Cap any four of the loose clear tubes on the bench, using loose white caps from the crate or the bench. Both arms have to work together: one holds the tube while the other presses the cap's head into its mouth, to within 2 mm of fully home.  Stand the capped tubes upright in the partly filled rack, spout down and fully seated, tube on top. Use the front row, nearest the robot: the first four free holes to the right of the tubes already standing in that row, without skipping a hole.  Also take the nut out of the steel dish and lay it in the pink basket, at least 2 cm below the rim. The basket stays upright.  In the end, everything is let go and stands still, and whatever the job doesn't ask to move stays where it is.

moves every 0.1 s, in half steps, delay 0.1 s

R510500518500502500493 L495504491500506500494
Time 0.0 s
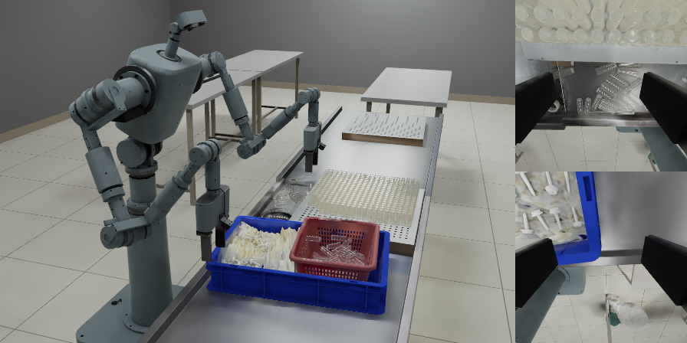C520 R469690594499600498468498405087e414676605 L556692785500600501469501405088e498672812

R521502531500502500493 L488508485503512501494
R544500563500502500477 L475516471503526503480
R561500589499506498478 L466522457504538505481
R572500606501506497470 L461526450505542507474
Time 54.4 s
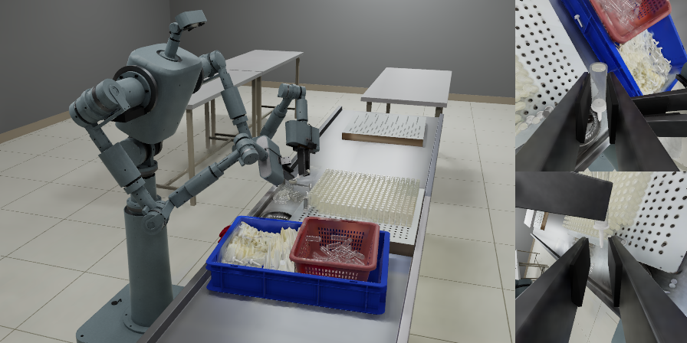C520 R527669700553559561512566426017e422679638 L541670701507584447434464434014e499668789

R460498442500502513500 L502526518531456479490
R463500432499502515500 L498524513527454474490
R464502428497502516500 L498526513524454472490
R465504425497504516500e500498477 L498526513521456469490e490502482
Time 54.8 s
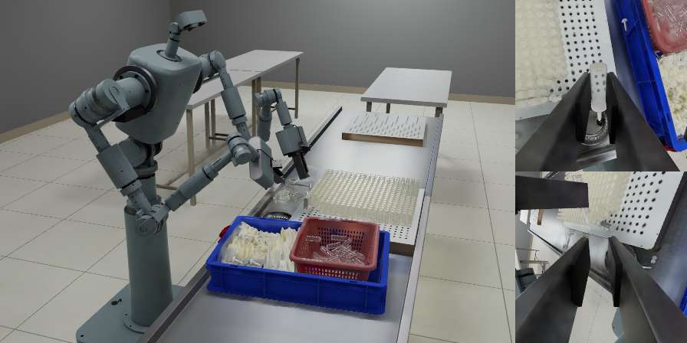C520 R518670687546566560504566425017e421679632 L543674705538589475460491409014e499667785

R464504428499502515500e501498478 L498526513518456466490e484504480
R464504428499502515500 L498528513514458461490
R465506425498504518500 L500530513511458460490
R466506427498504518500 L501530515510460456490
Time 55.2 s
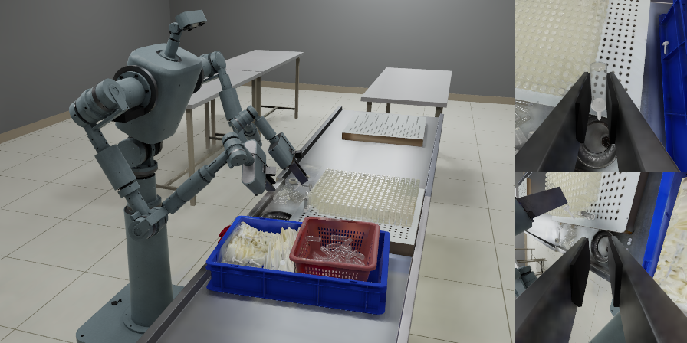C520 R510671671538572558494565424017e421678625 L544679709565576503495508400014e492669779

R466504427499502515500 L500528513507464453490e431528480
R465504425499504515500 L498530513506468451490e407538484
R463506426497504516500e504492475 L495536515504468452490
R464506428497502516500e507492476 L498536513502474451490
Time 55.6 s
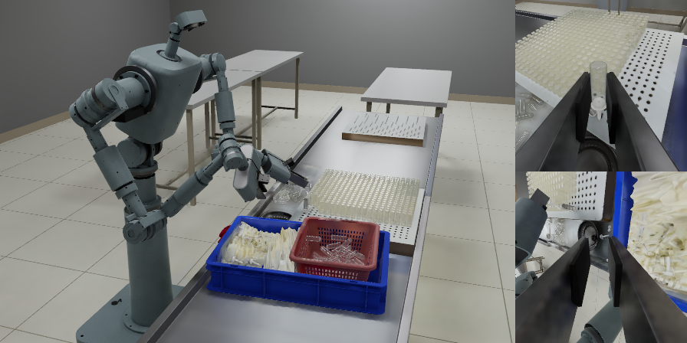C520 R502672656530577557485563423017e422677617 L544683713584547528527508404014e480673775

R465504430497504516500 L502534512500480451490e451514494
R466504429497504516500 L501542508501490466490
R468504433497504516500 L501550504502496480490
R476504451498502511500 L504540501501500491490e466510501
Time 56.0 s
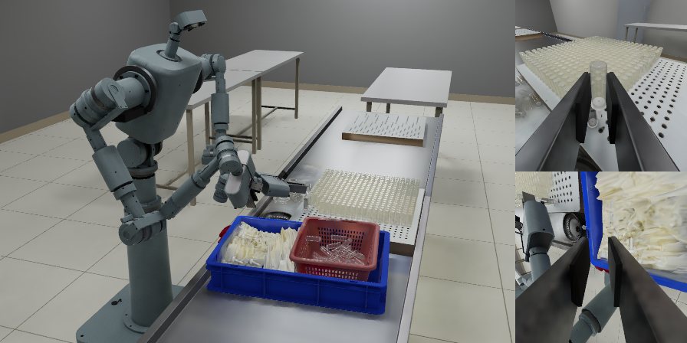C520 R494673641521581555476558423017e422675612 L544690716589523538539499408014e471675772

R486502467498502507500 L504530499e461512503
R492500484 L500522500
R497500497 L504514499
L503510497
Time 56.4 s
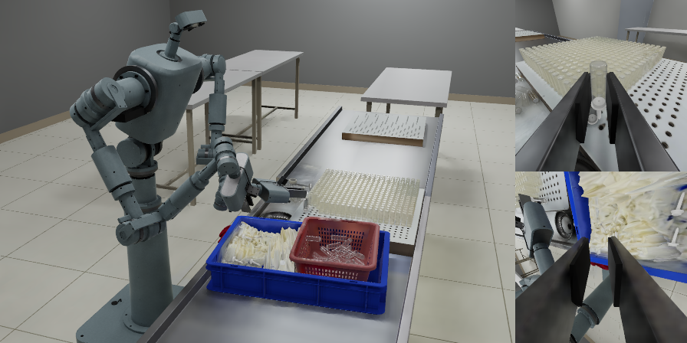C520 R493673637519582554473557422017e422674608 L544692716589523538539500408014e466676772

L503508497
L506508498
L506508498
L502506499
hold
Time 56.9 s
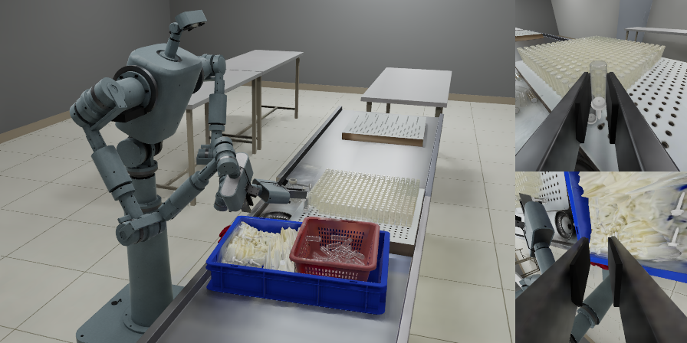C520 R493673637519582554473557422017e422674608 L544693715590523537539499408014e467676772

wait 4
L502502499
L502506499
L502514499501498502490
L503520501e475500490
L502524499e471502491
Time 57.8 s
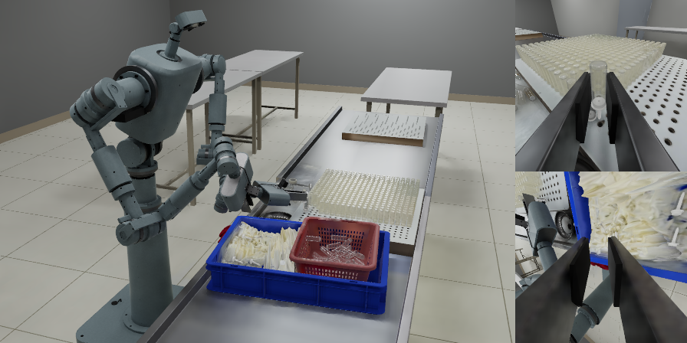C520 R493673637520582554473557422017e422674608 L545695715590523537539499408014e466676772

L498530501
L500522500
L500514500
L500506500
